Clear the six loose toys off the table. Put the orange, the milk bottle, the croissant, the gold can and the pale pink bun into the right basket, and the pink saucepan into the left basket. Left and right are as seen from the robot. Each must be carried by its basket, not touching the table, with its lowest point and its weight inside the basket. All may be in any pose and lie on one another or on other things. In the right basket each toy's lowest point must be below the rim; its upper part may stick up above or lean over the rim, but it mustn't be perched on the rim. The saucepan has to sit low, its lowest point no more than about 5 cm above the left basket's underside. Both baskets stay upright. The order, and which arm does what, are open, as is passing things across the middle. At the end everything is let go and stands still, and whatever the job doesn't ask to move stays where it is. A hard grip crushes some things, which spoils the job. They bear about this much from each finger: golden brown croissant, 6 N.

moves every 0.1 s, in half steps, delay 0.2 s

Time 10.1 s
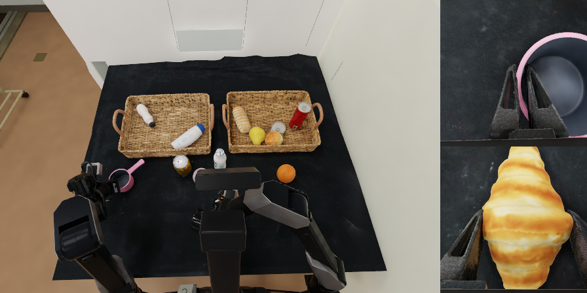C563 R509717302516570570597500477075 L393712321491570571599500514010

R502474504 L505480484
R504446508 L510460468
R510428533506504502500 L521438475
R517424553508506502500 L532426492506498504491
R514452539506504502500 L534434510506500504491
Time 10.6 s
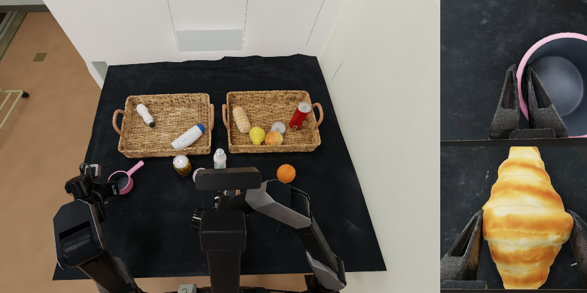C563 R511712303518570570597497477075 L394710317491571569599498515010

R507478518504504504500 L529448522508502502491
R500492502 L521464519
L517474515
L513476513
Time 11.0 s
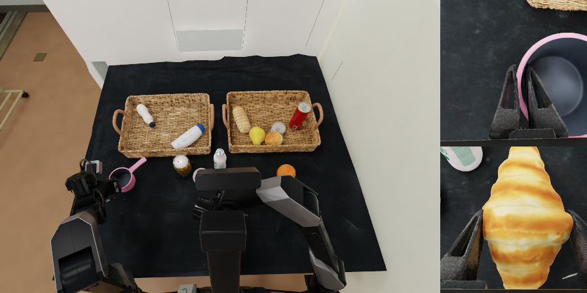C563 R513704309518568571597500475075 L400701318489570570599500516010

L511480511
L512482509
L512482509
L509482511
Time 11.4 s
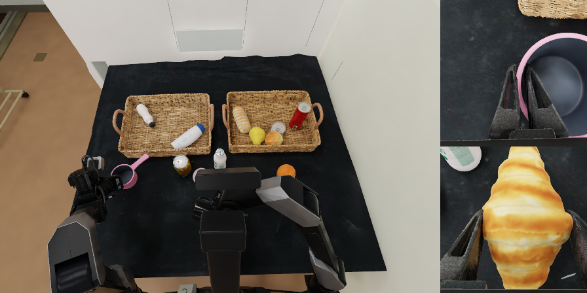C563 R513704309519568571597499475075 L402698320489570571599500515010

L508484508
L506488504
L502492502
L502492502
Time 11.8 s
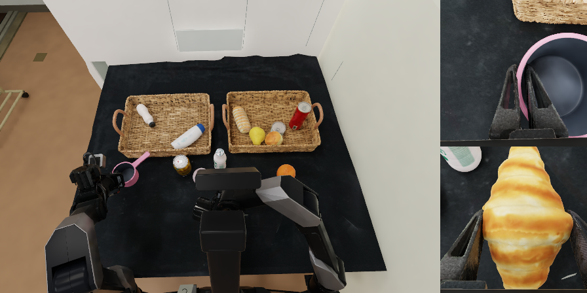C563 R513704309519568571597500475075 L404696322489570571599500515010

L500494502
L500494502
L500494500
hold
L502498500500498500493
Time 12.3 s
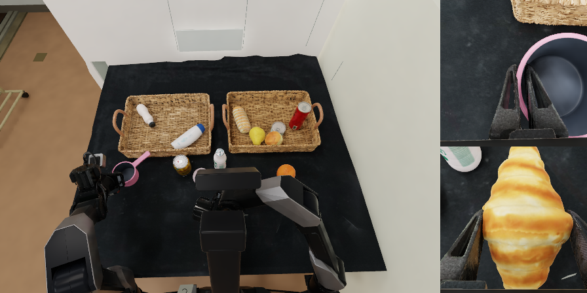C563 R513704309519568571597500475075 L404696322489570571599500515009

L502500500500500500493
L500500500500500500493
hold
hold
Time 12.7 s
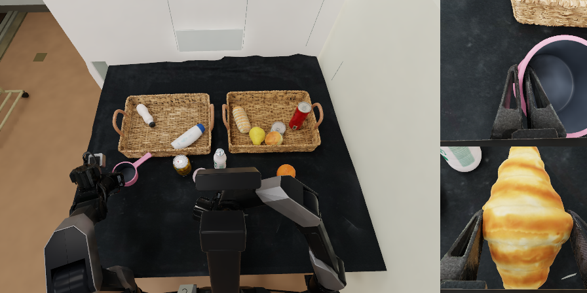C563 R513704309519568571597500475075 L404695322489569571599500516008

hold
R513488525 L515488521
R524476547504502498500 L530476540
R537466562506508502500 L539470558500502498493
R539464566506506504500 L537478560
R539468566504504504500 L535486562496502498493
R541470566504506504500 L535494564
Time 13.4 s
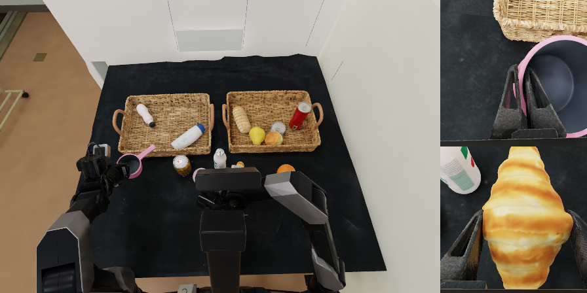C563 R516700317520566573597498475075 L409690329488569572599500516008

R541472564502504504500 L532500568496502500493
R541474564 L532506568
R543476566 L532512568496504498493
R541478566 L532516568
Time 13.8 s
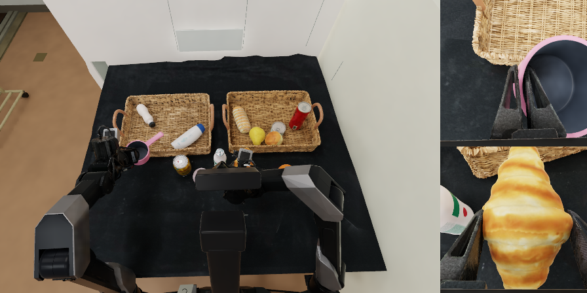C563 R522696330520565573597498475075 L416686342489570571599500515008

R541480566 L528522568
R538480568502500502500 L528526568
R538480568 L529534566
R538482568502500504500 L529538564
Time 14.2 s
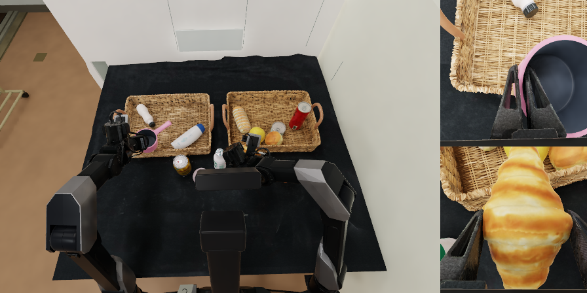C563 R530694343520566573597498475075 L421687354491570571599499514008

R536486568 L529546562
R538488570502500502500 L527552560498500502493
R536492570500498502500 L525560555
R534500568498496500500 L523566549500500500493
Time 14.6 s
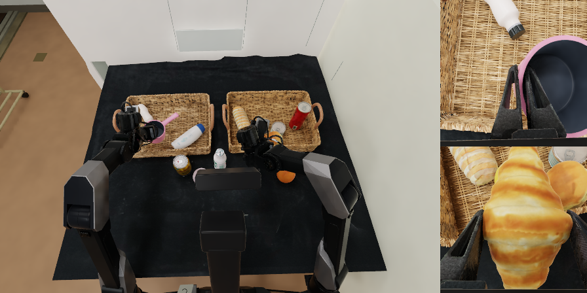C563 R536691356518566573597499476075 L427692367491570571599499514008

R534504568 L516566539
R532508568500498500500 L511566527
R530514570 L505550516
R530518570500496498500 L504536508
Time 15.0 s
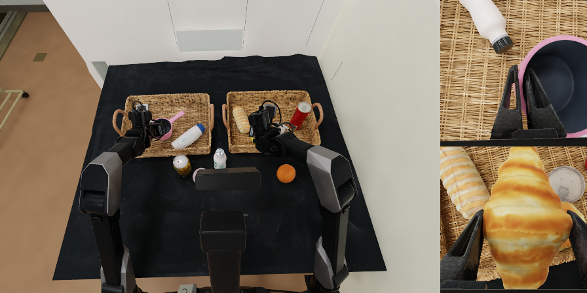C563 R543690369516567573598500479075 L430702375491569571599500513008

R528524570 L502530506
R528528568502498498500 L500526506
R525536565 L500520502
R523542563504498498500 L500518498
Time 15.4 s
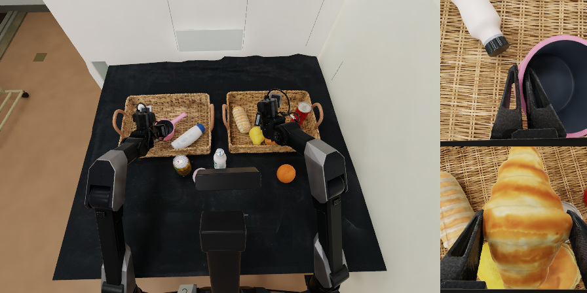C563 R549692383514566574598500481075 L431707378491569572599499514008

R519552559 L500512498
R515556549502500498500 L500512498
R510544533 L500512498
R505542522502500498500 L500512498
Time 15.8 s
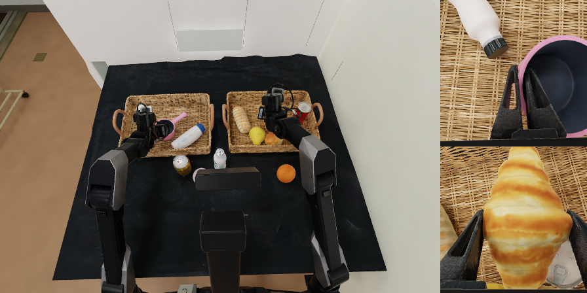C563 R553699395514563576598500482075 L431708378491568572599499514008

R503536518 L500512498
R503532514 L500510498
R503528510 L500510496
R502524508 L500510496
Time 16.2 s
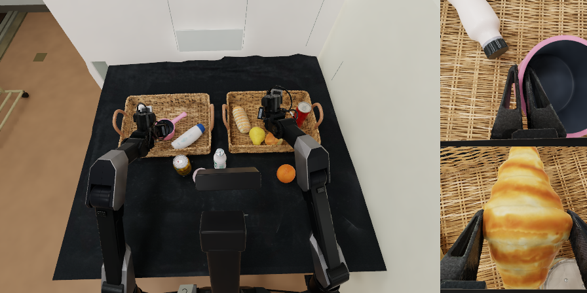C563 R554706399515562577598500481075 L431708378491568573599499514008

R502516506 L500508496
R502512504 L500508496
R502514504 L500508496
R502516504 L500508496
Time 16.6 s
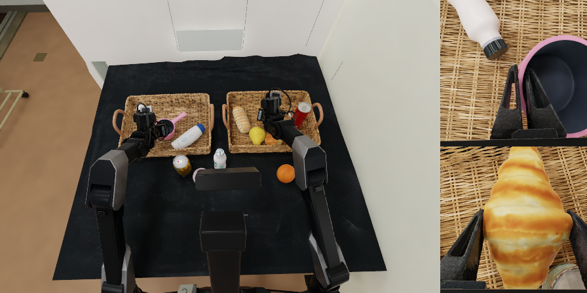C563 R554710400515562577598500481075 L431708378491568573599499514008

R502520504 L500508498
R502514502 L500506498
R500506500 L500506498
L500506498
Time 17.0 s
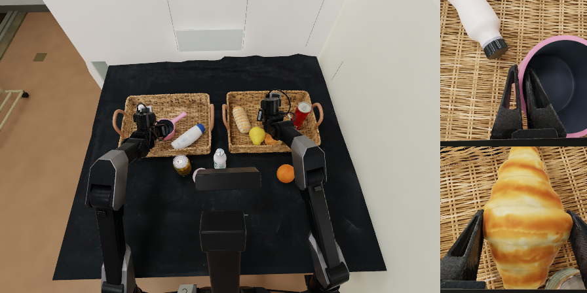C563 R555712401515562577598500481075 L431708378490568573599499514008

L500506498
L500506498
L500506498
L500506498
L500504498
L500504498
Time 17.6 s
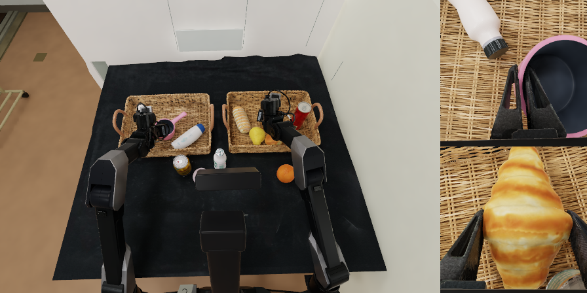C563 R555713401515562577598500481075 L431708378490568573599499514008

L500504498
L500504498
hold
L500504498
R502500500500500500519 L500502498498500500540
R502500500500500500519 L500502498498500500540
R500498500500500500511 L502486506506498500532
L499468510510498499512
L497468510508498498500
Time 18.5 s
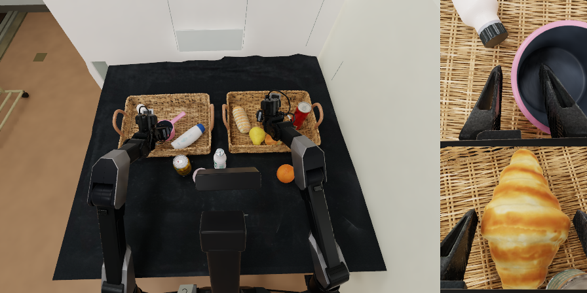C563 R555713401515562577598500482092 L431713376490572569599500514043

L500474508508500500500
L500482506
L500488504
hold
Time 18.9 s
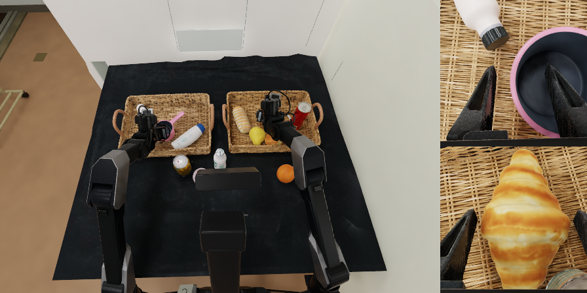C563 R555713401515562577598500482093 L431711377490570570599500514050

hold
hold
R497474488 L501474490
R491450476 L501450480
R468420462500496502500 L502416470
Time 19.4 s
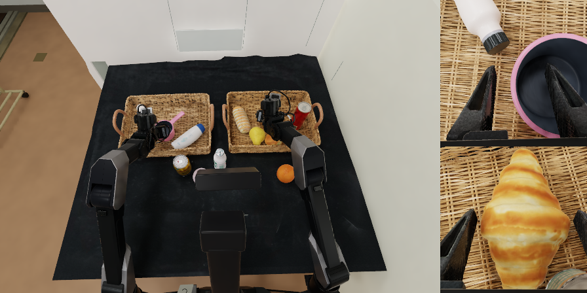C563 R555713401515563577598499482093 L431710377490570571599500514050

R444404453502494502500 L498400466
R438418453502494504500 L497412474
R444440457 L497428484
R450460459 L498462492
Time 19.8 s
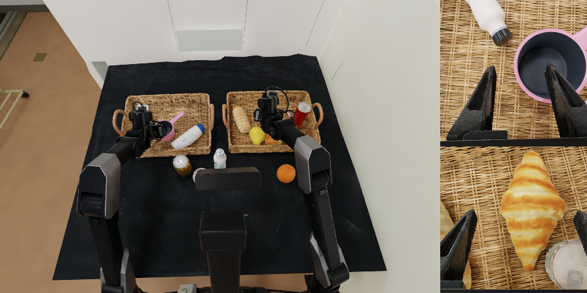C563 R548700393513563576599499484093 L431697371490570570599501513050

R446470457 L500486498
R444476455498500500500
R444476455
R446478453500502502500
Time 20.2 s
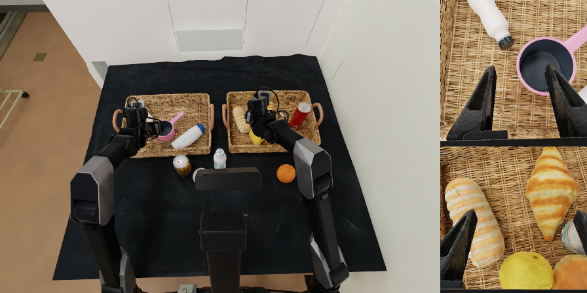C563 R538693385512564576599499484093 L430689370490569572599500514050

R447480451
R447484449
R447490447498502500500
R449492445
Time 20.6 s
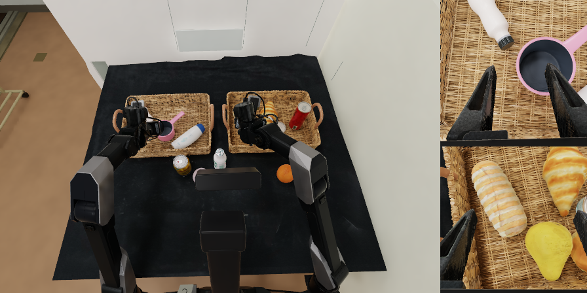C563 R528689376514564576598500483093 L430689370490569572599500514050

R447494447
R449500445
R451504443
R451508441
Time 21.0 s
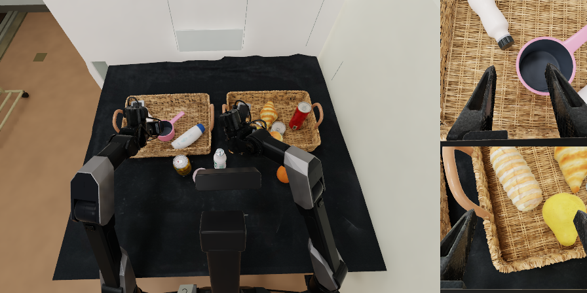C563 R519686366515564576598500481093 L430690370490569572599500514050

R451508441
R451512439496496500500
R451514437496494500500
R453514437496492498500
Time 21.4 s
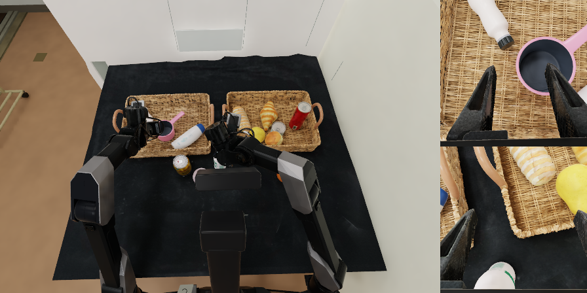C563 R510686355514564576598501481093 L430690370490569572599500514050

R455516438494490498500
R455520438494488500500
R455520438494484500500
R457522436492480498500
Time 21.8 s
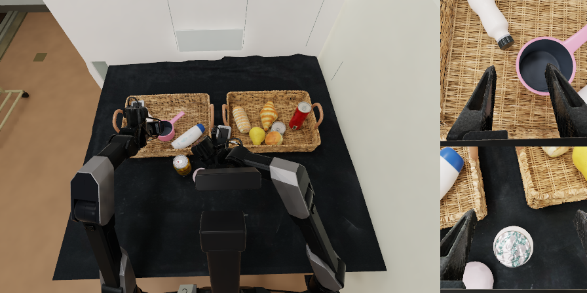C563 R502687343510566574599501486093 L430690370490569572599500514050

R459524438492478500500
R459526442490472499500
R461528444490468499500
R478514469494482502500
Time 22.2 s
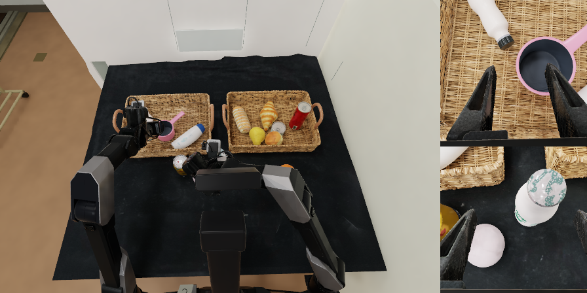C563 R494692331501570572600499499093 L430690370490569572599500514050

R481516479494482500500
R475522483494478500500
R475524481494480500500
R479522489494486500500
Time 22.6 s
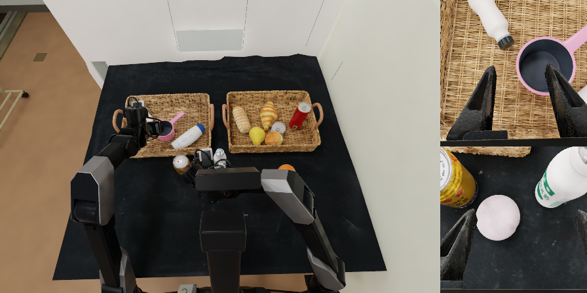C563 R488696324489574567599499517093 L430690370490569572599500514050

R480518497496492500500
R482518499498494498500
R482518497
R484516497498496500500
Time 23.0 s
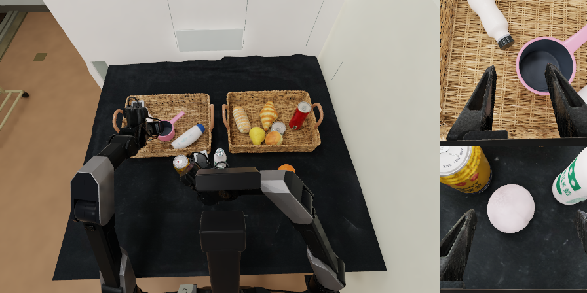C563 R484698322483576563597500526093 L430690370490569572599500514050

R484514499
R486514501
R486514501
R492512502
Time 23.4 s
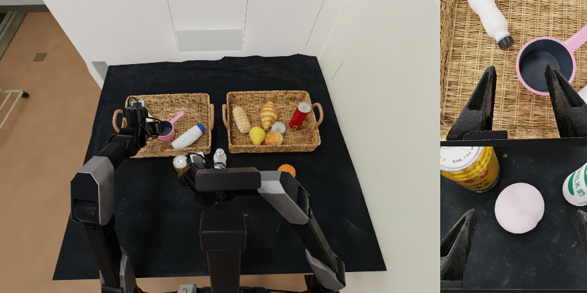C563 R481700322482576562596500528093 L430690370490569572599500514050

R496510500
R498506500
R498506500
R498506500
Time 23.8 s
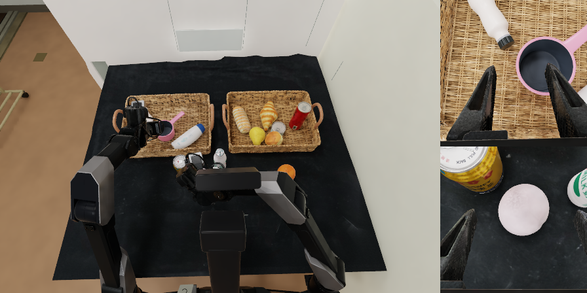C563 R480701322482576562596500528093 L430690370490569572599500514050

R498506500
R498504500
hold
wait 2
R498520508
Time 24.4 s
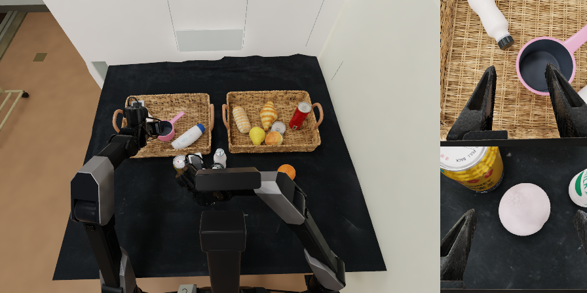C563 R480702322482576562596500528093 L430690370490569572599500514050

R495538514
R499538510
R500538502
R498532502
R500532504
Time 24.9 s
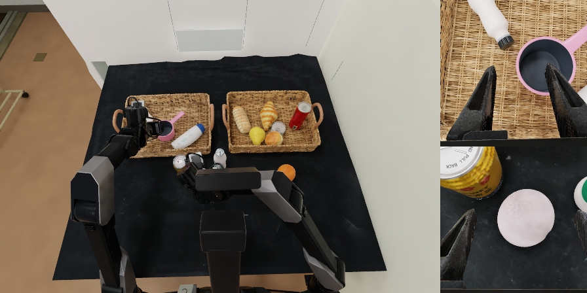C563 R479707324481576562596501528093 L430690370490569572599500514050

R502528502
R500524500
R500520500
R500518500
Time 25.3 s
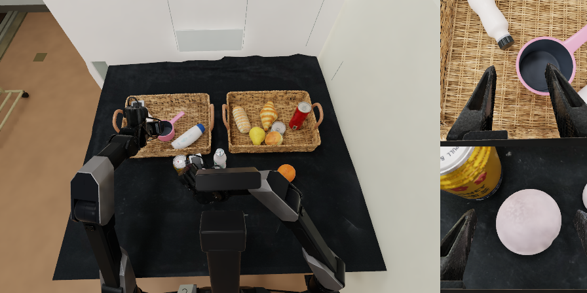C563 R479711325481576562596501528093 L430690370490569572599500514050

R502518500
R502518500
R502514498
R502508498
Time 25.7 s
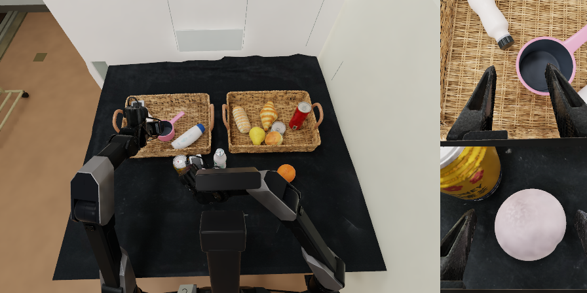C563 R478714326481576562596501528093 L430690370490569572599500514050

R500504498
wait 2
R502504498
hold
R500502498500498498460
R500500500500500500460
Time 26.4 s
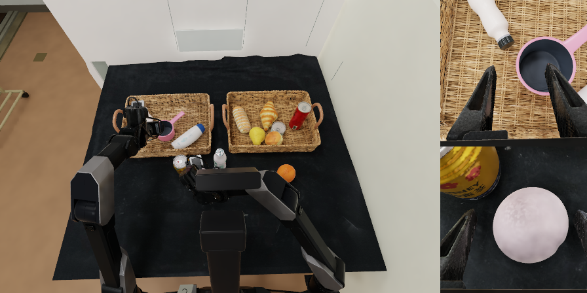C563 R479716326482576562596500528093 L430690370490569572599500514050

R500500500500500500460
R500500500500500500460
R500500500500500500460
R500500500500500500460
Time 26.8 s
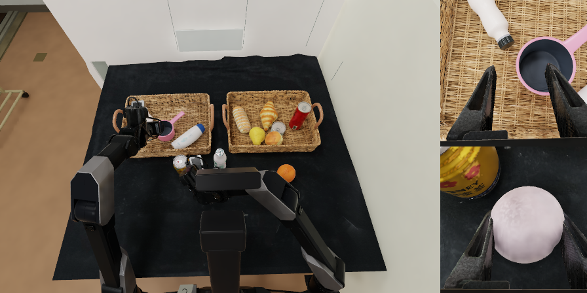C563 R479716326482576562596500529056 L430690370490569572599500514050

R500500500500500500460
R502470498
R504442496
R529410488
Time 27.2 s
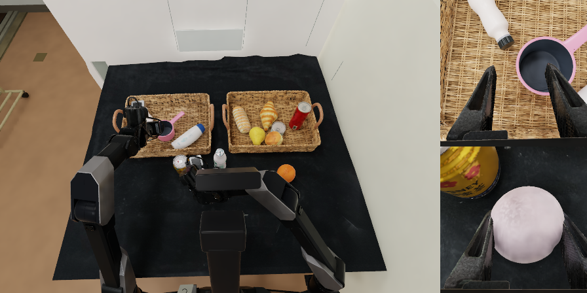C563 R479716326482577562596499529056 L430690370490569572599500514050

R547386480506504506490
R539414490506504506490
R516454501502502506490
R504486502
